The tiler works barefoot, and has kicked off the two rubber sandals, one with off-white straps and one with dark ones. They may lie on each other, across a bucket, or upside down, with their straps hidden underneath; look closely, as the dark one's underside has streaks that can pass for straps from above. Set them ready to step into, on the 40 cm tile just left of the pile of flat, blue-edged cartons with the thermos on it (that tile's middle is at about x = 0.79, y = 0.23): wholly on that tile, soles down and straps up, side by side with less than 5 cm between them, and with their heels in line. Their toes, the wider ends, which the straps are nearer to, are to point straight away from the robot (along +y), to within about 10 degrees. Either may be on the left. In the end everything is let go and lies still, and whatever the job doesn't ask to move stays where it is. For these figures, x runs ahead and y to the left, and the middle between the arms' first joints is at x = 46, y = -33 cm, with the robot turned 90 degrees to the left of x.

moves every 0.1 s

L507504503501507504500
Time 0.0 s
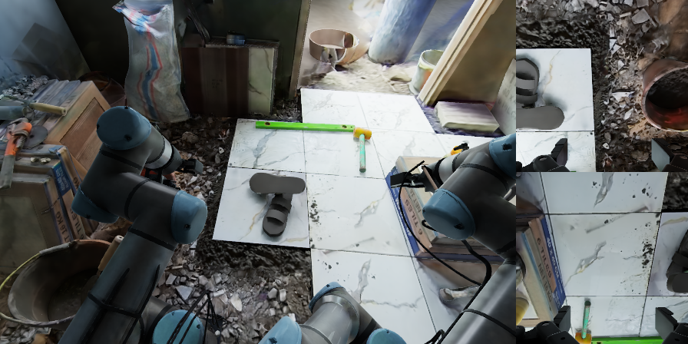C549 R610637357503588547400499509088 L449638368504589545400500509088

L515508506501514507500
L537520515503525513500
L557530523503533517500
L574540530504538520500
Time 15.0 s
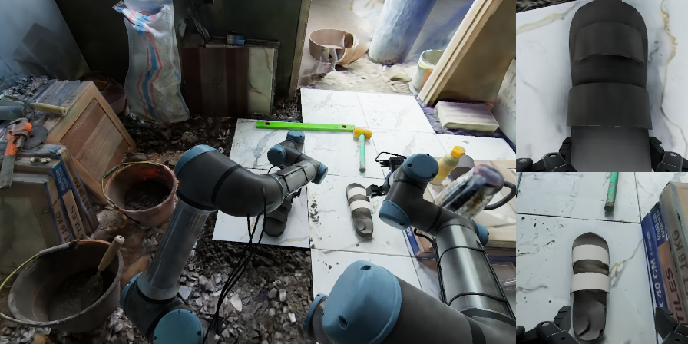C549 R623683383520591536598482489088 L536739413491594467406502533077

R514383498502503492500 L500500500500500500481
R514385499502503492500
R513396500502503492500
R512407500502502493500
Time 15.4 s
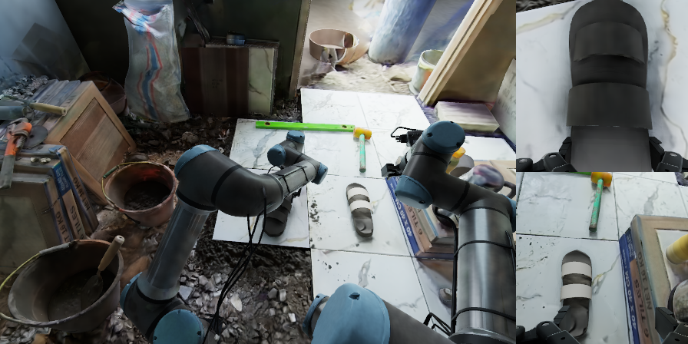C549 R627655383527589536596476487088 L536739413491594467406502533077

R509428501502502493500
R507446501502502494500
R505465500501501496500
R503480500
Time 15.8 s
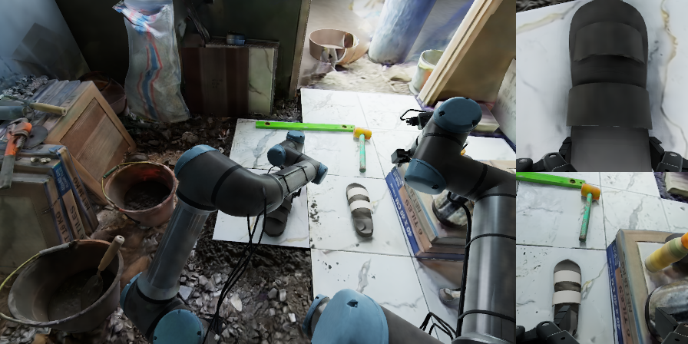C549 R629641383532587537595472485088 L536739413491594467406502533077

R502489500
R501495500
R500498500
hold
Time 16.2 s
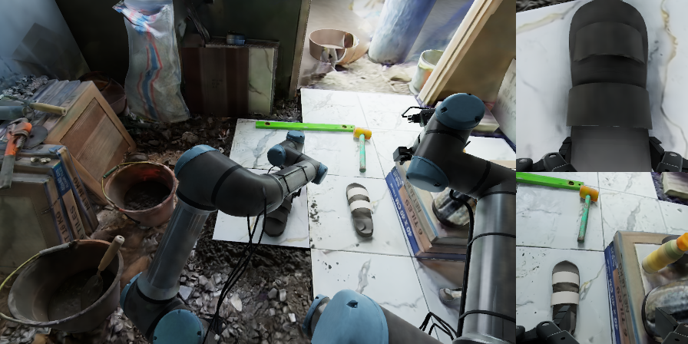C549 R629639383533587537594471485088 L536739413491594467406502533077

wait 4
L500487500
L500473499
L507454497501506498490
L514436496502511496490
L524435493504527491490
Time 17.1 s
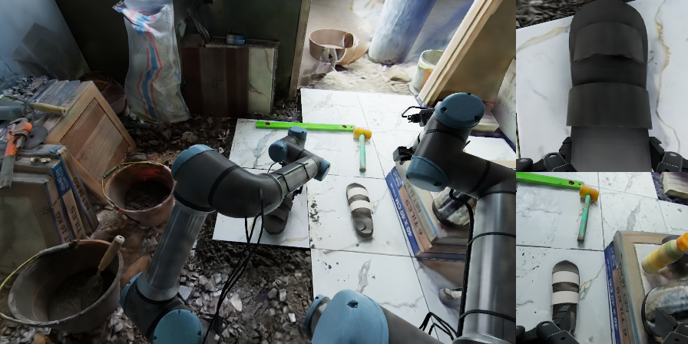C549 R629639383533587537594471485088 L537731412490594468407503537077

L531439490507540487490
L536449488509552484490
L540458486510559483490
L541467485510563484490
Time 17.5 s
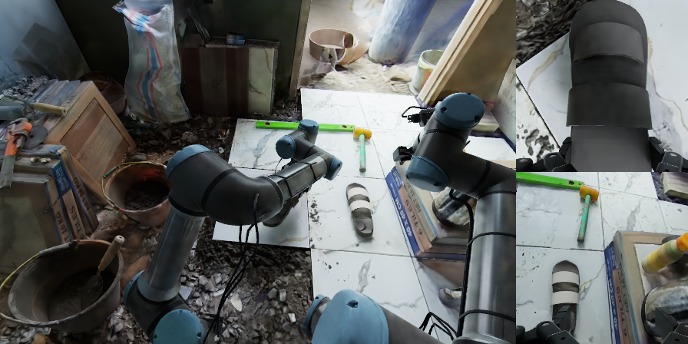C549 R629639383533587537594471485088 L545719409491597477429510570077

L542473484511566486490
L543479484511567488490
L543483484512568490490
L544486484512568492490
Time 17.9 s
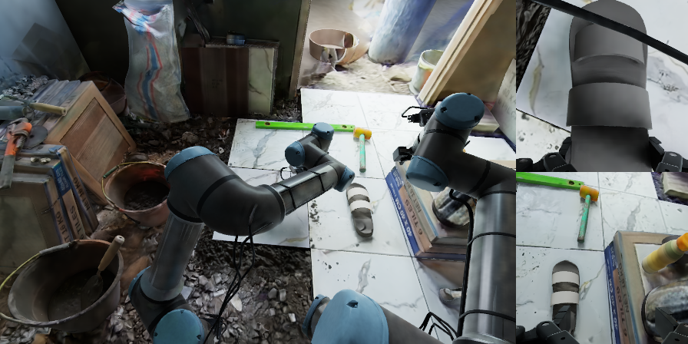C549 R629639383533587537594471485088 L555714405493599490478508597077

L544489484512568494490
L544492484513568497490
L544495484513568499490
L544498484513568501490
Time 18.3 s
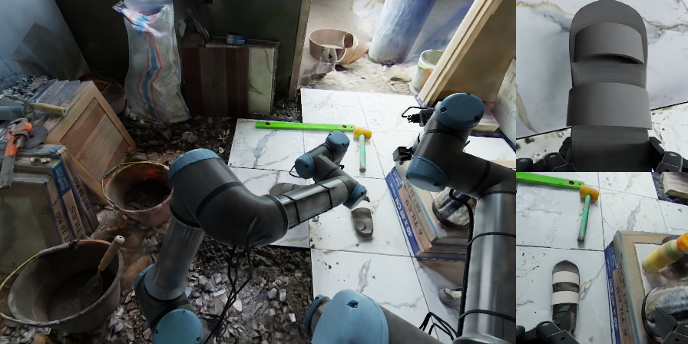C549 R629639383533587537594471485088 L566713400495600503535498594077

L544500484513568503490
L544504484514567506490
L545507484514567508490
L545512484515567510490
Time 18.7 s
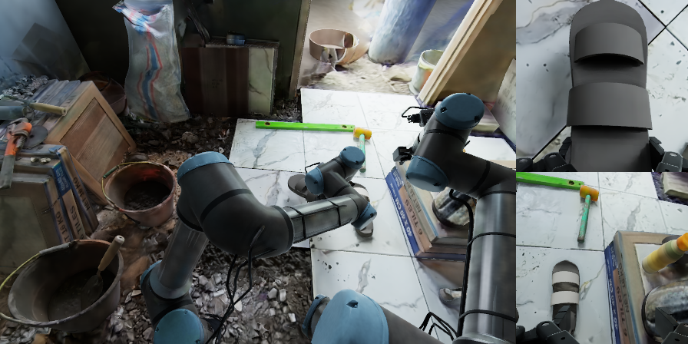C549 R629639383533587537594471485088 L576714396498599517580492560077

L545516484515567512490
L544528484514561514490
L543538484513556514490
L534545487510540511490
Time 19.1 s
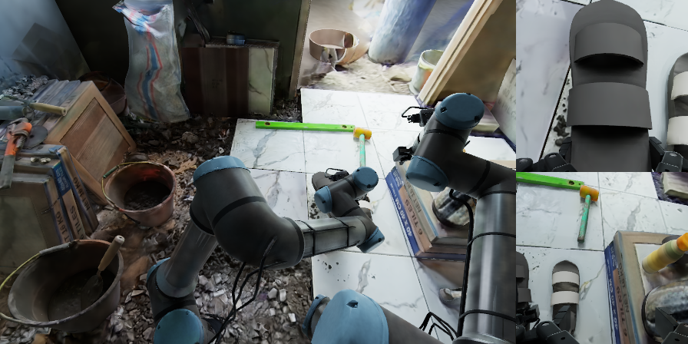C549 R629639383533587537594471485088 L586719392500596528599496516077

L526549490506526507490
L516547494504514504490
L510544497502507502490
L505537499501503501490
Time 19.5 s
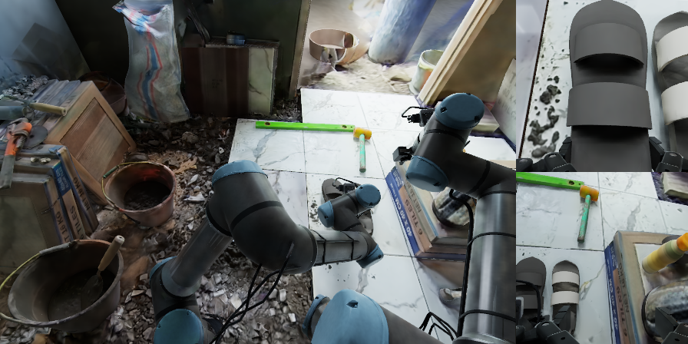C549 R629639383533587537594471485088 L592732390501594533600501494077

L503531500
L501521501
L501513501
L500506501
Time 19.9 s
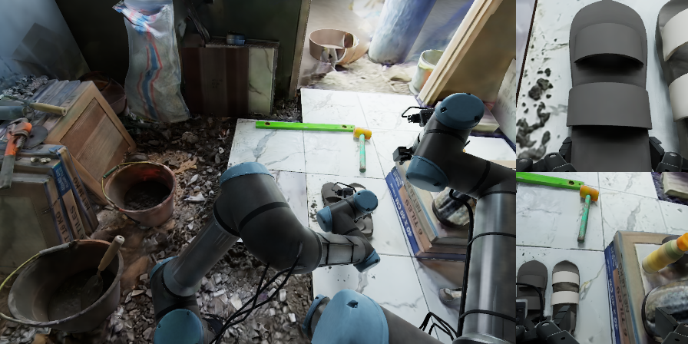C549 R629639383533587537594471485088 L592738390501594533600501493077

L500502501
hold
hold
hold
hold
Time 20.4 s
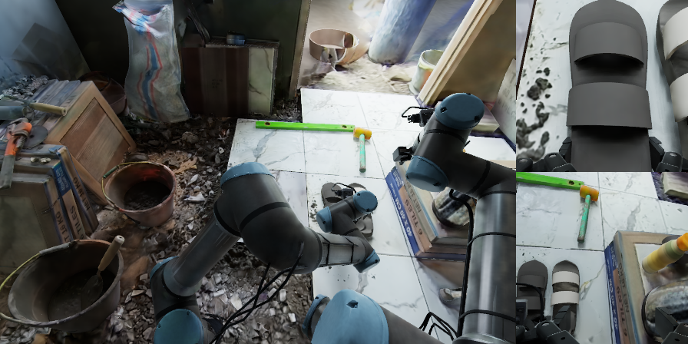C549 R629639383533587537594471485088 L592739390501594533600501493077

L500499500500500500514
L500500500500500500511
L500500500500500500511
L500500500500500500511
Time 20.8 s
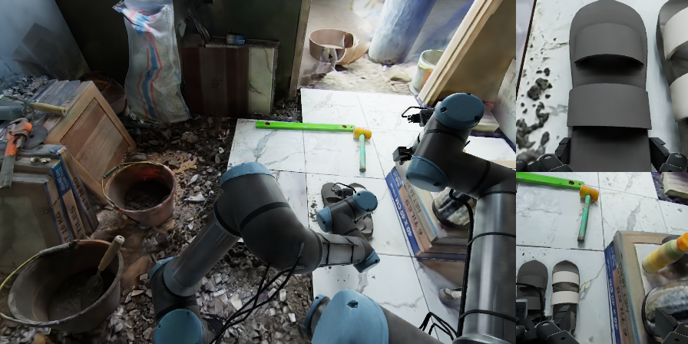C549 R629639383533587537594471485088 L592739390501594533600502493085

L500489496500500500505
L500478493
L501462487
L501450482
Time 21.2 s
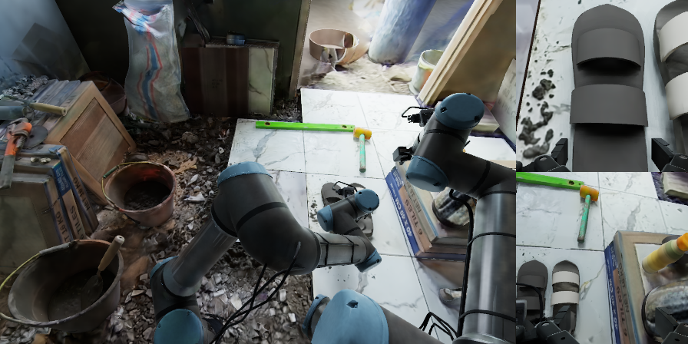C549 R629639383533587537594471485088 L592734389501594533600502493087

L501438477
L500429474
L500430475
L501434476
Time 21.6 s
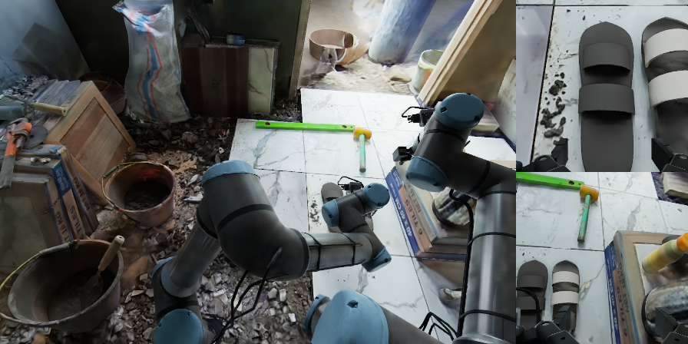C549 R629639383533587537594471485088 L592721384501594533600502493087

L501447481
L501460485
L501474491
L501484494
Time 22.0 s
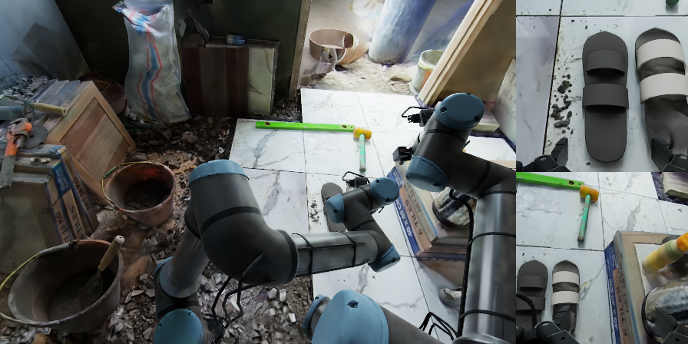C549 R629639383533587537594471485088 L592709379501594533600502493087

L501491497
L501495498
L501497499
L501498499
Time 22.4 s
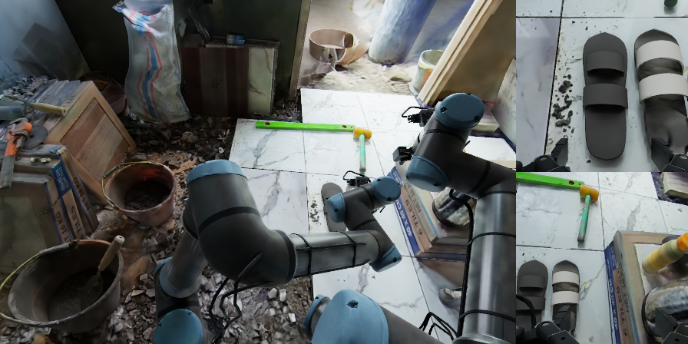C549 R629639383533587537594471485088 L592707379501594533600502493087

hold
hold
hold
hold
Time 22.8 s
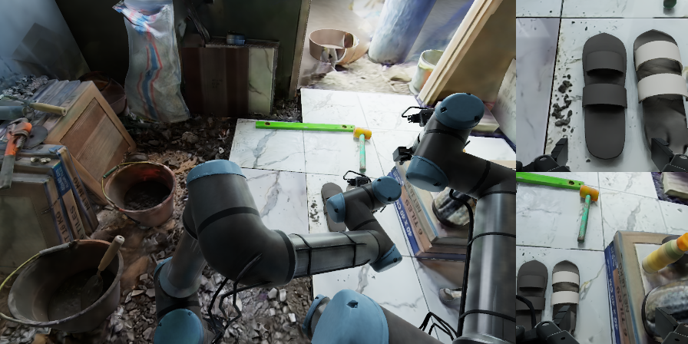C549 R629639383533587537594471485088 L592707378501594533600502493087

hold
hold
hold
hold
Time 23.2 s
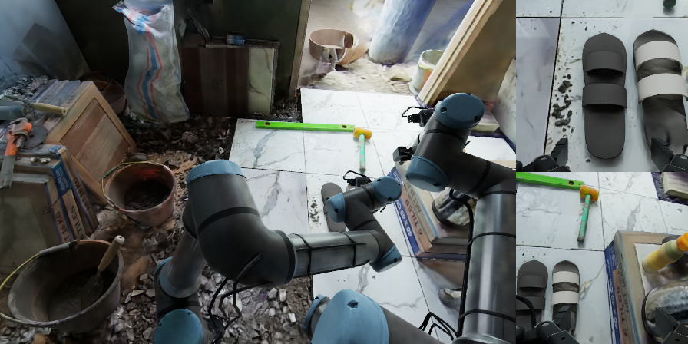C549 R629639383533587537594471485088 L592707378501594533600502493087

hold
hold
hold
hold
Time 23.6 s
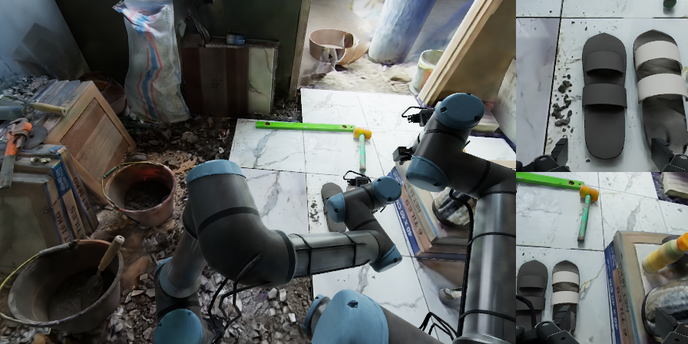C549 R629639383533587537594471485088 L592707378501594534600501493087

done
